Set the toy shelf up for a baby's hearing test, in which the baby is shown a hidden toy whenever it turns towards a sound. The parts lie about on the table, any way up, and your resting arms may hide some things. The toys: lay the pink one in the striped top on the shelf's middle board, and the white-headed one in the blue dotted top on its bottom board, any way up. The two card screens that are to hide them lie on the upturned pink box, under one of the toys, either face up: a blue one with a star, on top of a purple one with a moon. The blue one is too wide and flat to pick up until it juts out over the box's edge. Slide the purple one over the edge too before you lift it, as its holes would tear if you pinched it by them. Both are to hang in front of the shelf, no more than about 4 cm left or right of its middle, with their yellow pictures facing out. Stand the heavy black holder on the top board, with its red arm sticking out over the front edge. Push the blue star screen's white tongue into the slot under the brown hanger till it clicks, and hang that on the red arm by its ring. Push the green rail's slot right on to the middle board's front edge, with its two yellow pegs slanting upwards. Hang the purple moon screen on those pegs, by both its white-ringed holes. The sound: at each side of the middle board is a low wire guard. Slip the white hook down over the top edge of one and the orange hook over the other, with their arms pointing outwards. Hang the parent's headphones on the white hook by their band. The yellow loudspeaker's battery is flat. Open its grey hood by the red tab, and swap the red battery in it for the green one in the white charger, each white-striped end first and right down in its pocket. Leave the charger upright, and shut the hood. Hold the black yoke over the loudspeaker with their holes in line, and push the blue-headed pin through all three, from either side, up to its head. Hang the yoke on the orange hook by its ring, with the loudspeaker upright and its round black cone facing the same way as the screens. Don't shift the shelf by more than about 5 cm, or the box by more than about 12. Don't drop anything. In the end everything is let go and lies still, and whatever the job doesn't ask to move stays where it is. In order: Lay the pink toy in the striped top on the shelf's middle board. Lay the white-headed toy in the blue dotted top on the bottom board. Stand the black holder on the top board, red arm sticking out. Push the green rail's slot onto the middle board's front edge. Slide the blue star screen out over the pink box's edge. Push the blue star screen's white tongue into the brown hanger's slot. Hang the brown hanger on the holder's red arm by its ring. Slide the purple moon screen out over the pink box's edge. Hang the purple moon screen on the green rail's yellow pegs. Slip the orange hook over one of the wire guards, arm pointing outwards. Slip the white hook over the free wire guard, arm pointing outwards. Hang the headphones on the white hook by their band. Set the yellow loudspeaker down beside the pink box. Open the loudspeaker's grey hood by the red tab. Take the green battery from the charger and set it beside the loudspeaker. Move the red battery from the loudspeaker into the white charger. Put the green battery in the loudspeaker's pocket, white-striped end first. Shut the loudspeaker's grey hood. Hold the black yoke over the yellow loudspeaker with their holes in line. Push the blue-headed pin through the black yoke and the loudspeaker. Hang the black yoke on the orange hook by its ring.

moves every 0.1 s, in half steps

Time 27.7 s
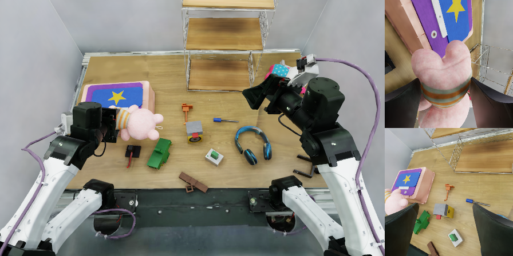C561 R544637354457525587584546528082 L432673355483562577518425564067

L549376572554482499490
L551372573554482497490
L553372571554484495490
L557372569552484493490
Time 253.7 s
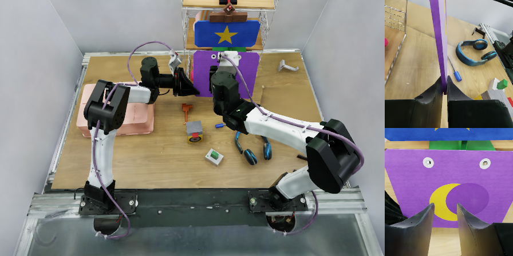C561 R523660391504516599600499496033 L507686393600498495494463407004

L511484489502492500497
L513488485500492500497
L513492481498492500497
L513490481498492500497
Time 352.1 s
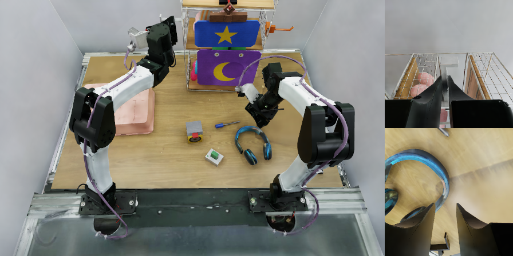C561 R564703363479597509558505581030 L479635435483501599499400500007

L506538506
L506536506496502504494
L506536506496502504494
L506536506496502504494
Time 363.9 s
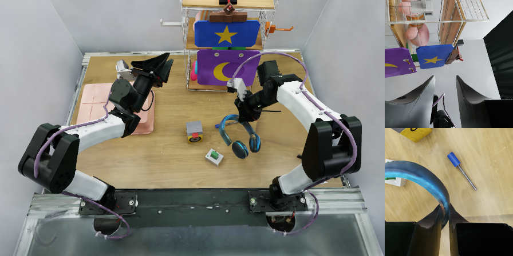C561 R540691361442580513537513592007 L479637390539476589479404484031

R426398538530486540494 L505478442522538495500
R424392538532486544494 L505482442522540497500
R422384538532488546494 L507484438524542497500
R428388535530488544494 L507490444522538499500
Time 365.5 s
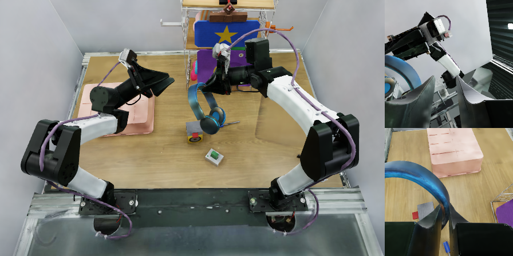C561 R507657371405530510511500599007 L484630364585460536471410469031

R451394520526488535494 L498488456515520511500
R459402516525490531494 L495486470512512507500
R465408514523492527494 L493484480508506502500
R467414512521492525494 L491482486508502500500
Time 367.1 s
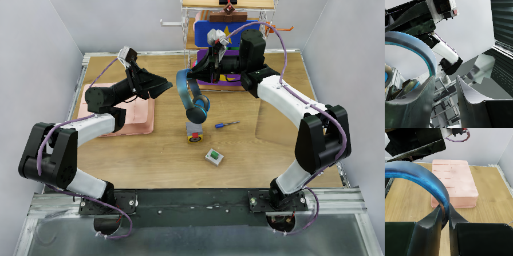C561 R495642374400506502501490599007 L483628358589462524472411464031

R496452508514502509494 L502504504
R498464508512502507494 L502504504
R500482504508502504494 L502504504
R500494502 L502504504
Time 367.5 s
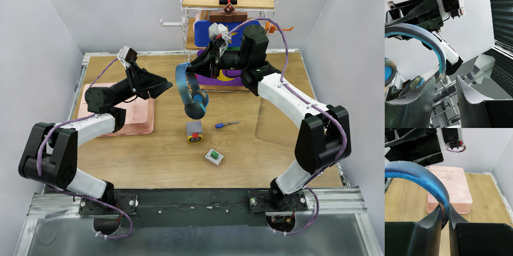C561 R494637375400502502502484599007 L483628358589462525472411464031

L502504504
L502504504
R502504502 L502504502
R500504500 L502504502
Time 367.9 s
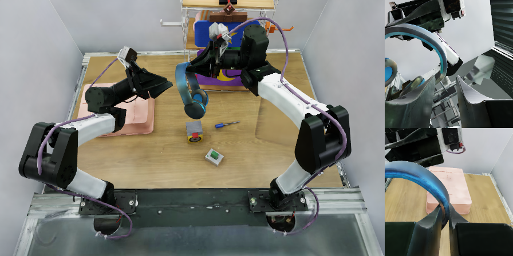C561 R494636375400502502502484599007 L483628359589462525472411465031

R500504500
R500504500
R502504500
R502504500
R502504500
R502504500 L512498499
R502504500 L522496497498500502500
R502504500 L530494497498498504500
R502504500 L534488496
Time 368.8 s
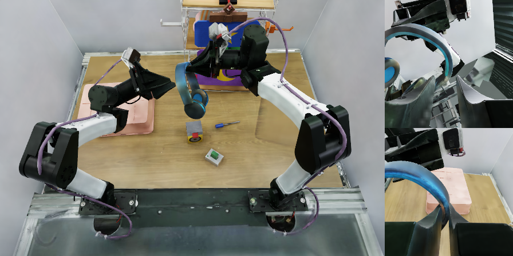C561 R494636375400502502502484599007 L486630359590464527473409469031

R502504500 L532480496502496502500
R502504500 L528472493506496500500
R500504500 L526470493506496500500
R500504498 L526470493508496498500
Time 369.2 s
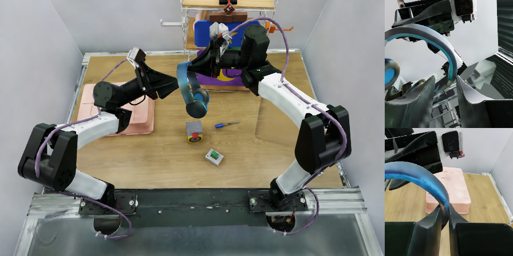C561 R495636376400502503503484599007 L490630360590466528475408470031

R498504496 L522470491508498498500
R494504494 L523470489508498498500
R492504492 L523468489508500496500
R494504492 L522466491506498496500
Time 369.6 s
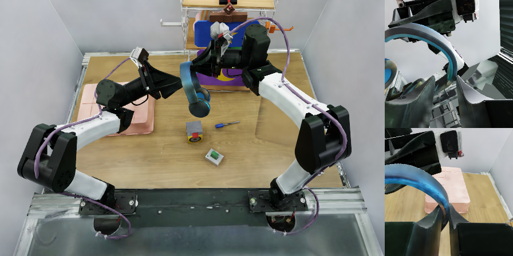C561 R495636376400502504503484599008 L493629360590467528476408469031

R494504492 L522466491506498496500
R494502494 L522468493506498496500
R504498502 L514476495506498498500
R511494511 L508478494508500498500
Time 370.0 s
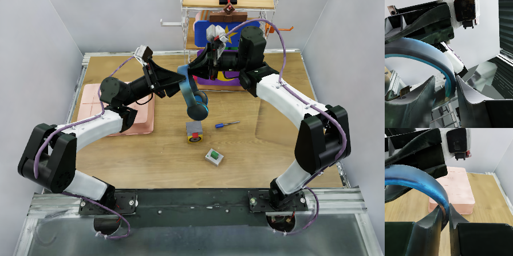C561 R493637374400502501501486599008 L496627360590467529476408470031

R512494509 L504480492508500498500
R508494506 L502480490508500498500
R508494506 L502482490508500498500
R506494506 L503482488508502498500
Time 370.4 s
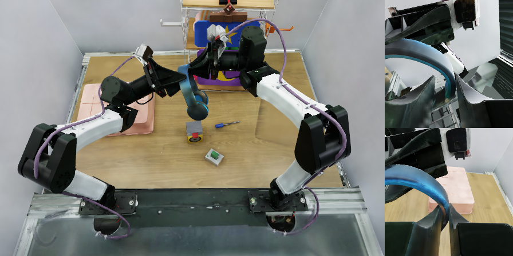C561 R494638374400502502501486599008 L496627360589467530476408469031

R504494504 L501480488508502496500
R502494502 L501482488508502496500
R500494500 L498486490506502498500
R500494500 L496488490506502498500
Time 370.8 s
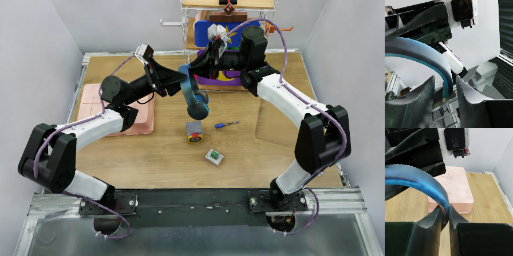C561 R494638374400502502502486599008 L497626360589466529476408469031

R500494500 L496488492506500498500
R500494500 L496490492
R500494500 L498494494
R500496500 L498498496
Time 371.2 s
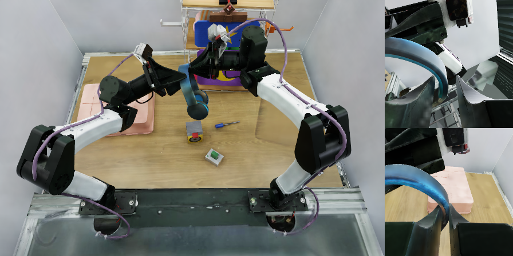C561 R494637374400502502502485599008 L496625359589465529475409467031

R500496500
hold
hold
L500504500500502500469
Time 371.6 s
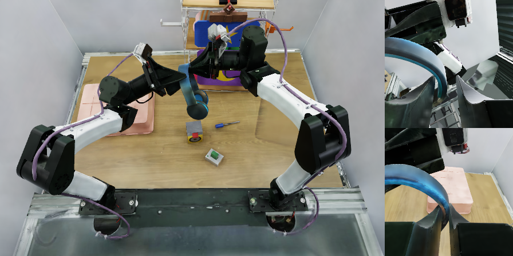C561 R494637374400502502502485599008 L496625359589464528475409466026

L500504500498502500469
L500504500498502500480
L502504502498502500489
L500504502498502500489
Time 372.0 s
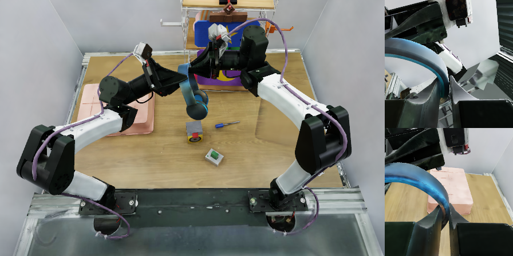C561 R494637374400502501501484599008 L496624359589464528475410465012

L500504502498502500489
hold
L502504500
L502504500
hold
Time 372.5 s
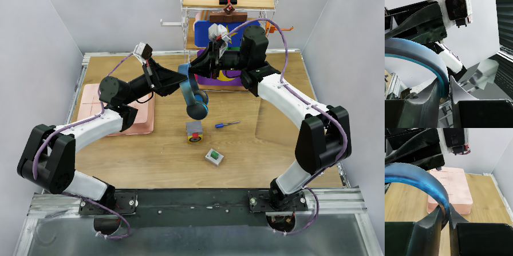C561 R494637374400502501501484599008 L496625359589464528474410465012

hold
hold
hold
R498502502498500500514
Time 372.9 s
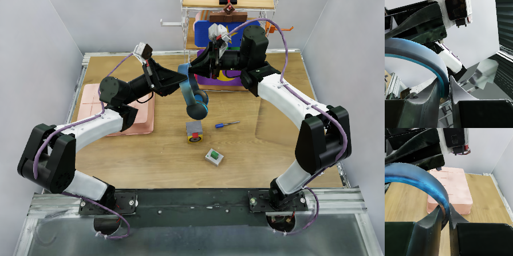C561 R494637374400502502501484599008 L496625359589464527474410465012

R498502502498500500514
R498502502498500500512
hold
hold
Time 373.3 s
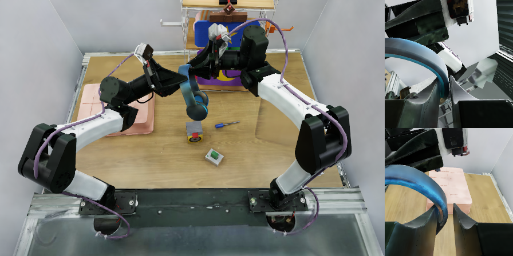C561 R494637374400502502502484599020 L497625359590464527474410466012

hold
hold
hold
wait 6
L500496500
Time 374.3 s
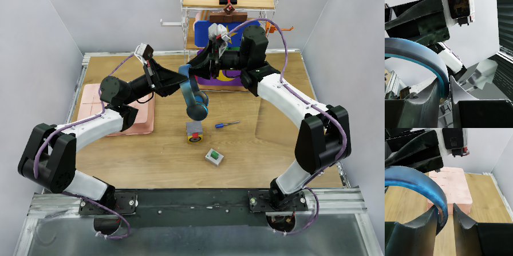C561 R494637375400502502502485599020 L497625359590465527475409467012

L500496498
L500496498
L498496498
L498496498
L498496498
R522490493 L498496498
R545482488502502500500 L498496498
R571482483502504500500 L498496498
R593484481500510498500 L500496498
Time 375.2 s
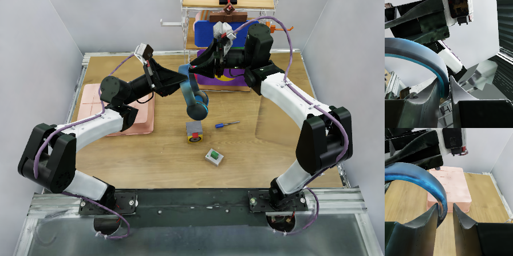C561 R499635375400501503503483599020 L497625359589465528475409467012

R570508469496518498500 L485500521508498504490
R536540460490522496500 L470502547514496507490
R504570456484524495500 L457506570520494509490
R495564472484520495500 L463510566516494509490
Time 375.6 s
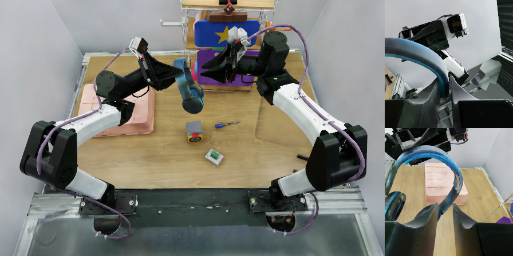C561 R506637371401502513512485598020 L492624366589465529477410462012

R497562476486526495500 L463520560515496511490
R499558476490532496500 L461518552517500511490
R500568464490536496500 L451512564521500511490
R499548472494528498500 L459510554518498507490
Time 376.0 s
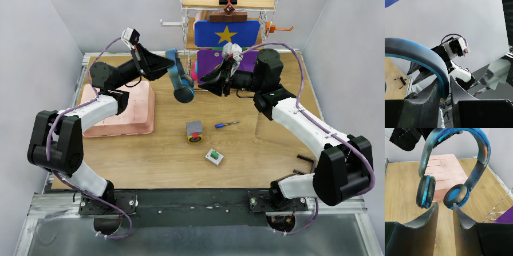C561 R504644367403505523522490597020 L487625374590467530482412457012

R503546476494530498540 L458514550516500507490
R505552478494534498540 L458514548514502509490
R504570466490538498540 L447512561518500509490
R505552472494528498522 L453514554512498507490
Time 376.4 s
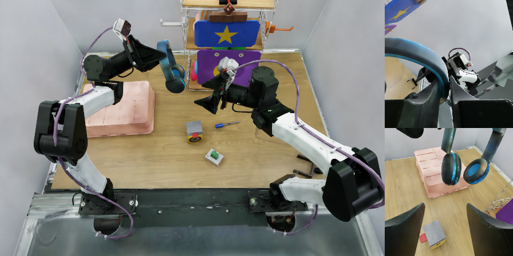C561 R503652361407509536535493593068 L479626384590468529487415449012

R507544478496532500517 L453518552510500506490
R509548480496536500507 L455518552510502508490
R508566468492538498500 L447516565514500509490
R507552472494530500500 L453518556508498506490
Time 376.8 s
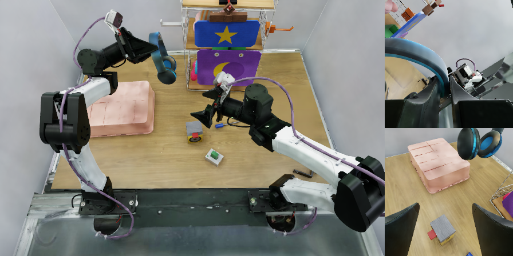C561 R501658357411511545545495589080 L473626391591469527489418443012

R513546483496534500500 L453522556506496506490
R515550485496538500500 L455522558506498506490
R509564470492540498500 L446518571512496509490
R511550479494532500500 L453520560506496506490
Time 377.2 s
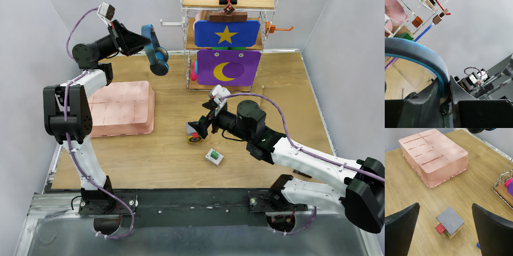C561 R500666351419516556556497583080 L466626401591470527494423437012

R517550487496536500500 L453528564506496506490
R520556491496540498500 L457528566506496508490
R517570481492542496500 L454524582512494509490
R515558483494532498500 L461528566506494506490
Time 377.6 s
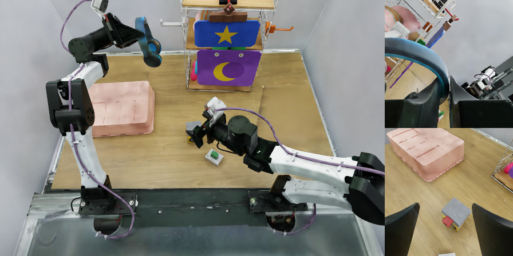C561 R499673346427519565566498575080 L460627409592472527498428430012

R520556493494538498500 L478532573508492508490
R522558493494544500500 L500538582513490513490
R519558487494544500500 L510534587515490513490
R517558485494542500500 L538540574513488511490
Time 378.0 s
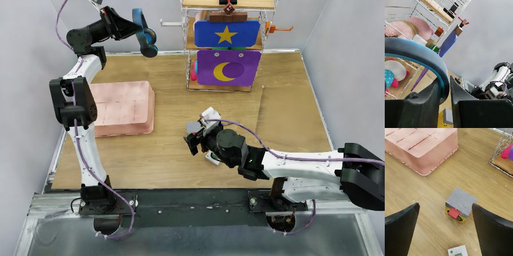C561 R497680344437523574576498565080 L458627418592474528505437422012

R522552497494546502500 L565546555510490510490
R524546501496546502500 L590546542510490510490
R520552503494548502500 L570536533506490506490
R518550507494550502500 L537524528502488502490
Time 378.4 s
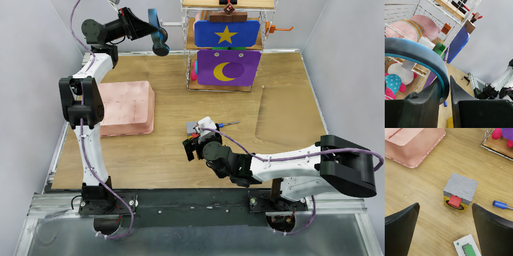C561 R498689342452528583586497551080 L471633421594478524507442419012

R515542515494550504500 L503512524498488498490
R513534521496548504500 L485504521498486496490
R519522517498538504500 L483500517498488496490
R523524517498532500500 L485500515498490496490
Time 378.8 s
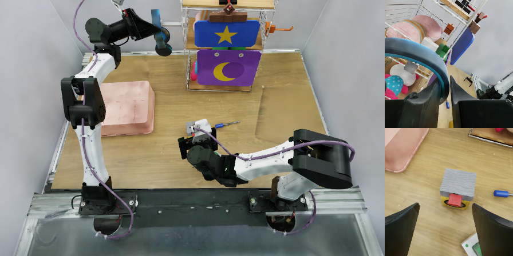C561 R497694345468530590594501534080 L472634423594477527509443419012

R525522515498528496500 L487500511498492498490
R521524517498526494500 L492496506
R521522515498522494500 L498496500
R525522513498520492500 L502492496
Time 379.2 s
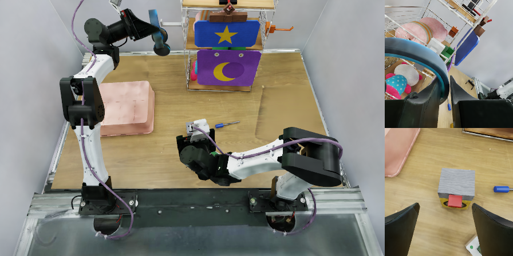C561 R496696347475531592597503526080 L470635425592477531512441420012

R525520513498518492500 L502490492
R525518517498520492500 L502492492
R525520521498520490500 L502496494
R529518517498518490500 L502500496
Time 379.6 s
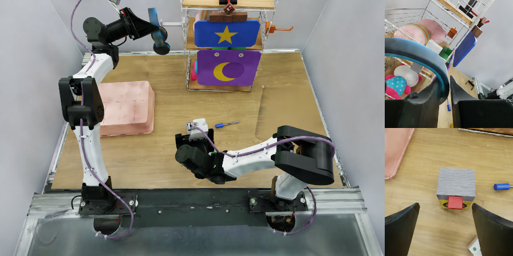C561 R495698349480533592598503520080 L470633424592477530512442419012

R529514511500514490500 L502504498
R530510507500510490500 L502506498
R528506505502510490500 L502506500
R526506505502508490500 L502506498
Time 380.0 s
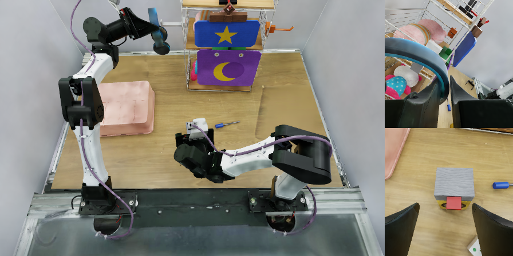C561 R496698349482534592598503518080 L470633424592477530512442419012

R526506505502508492500 L502506498
R522504505502508492500 L502506500
R518504505502506494500 L502504500
R512504503 L502504498
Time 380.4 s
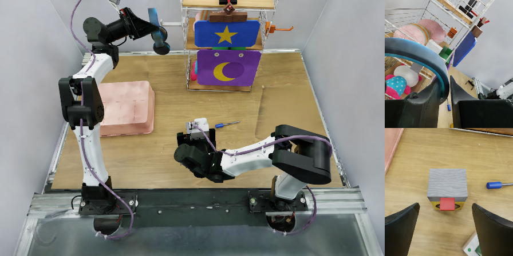C561 R498699350486533593599500515080 L470633424592477530512442419012

R506504500 L502504498
R504504498 L502504500
R502506498 L502504500
R502506498 L502504500
R502506498 L502504500
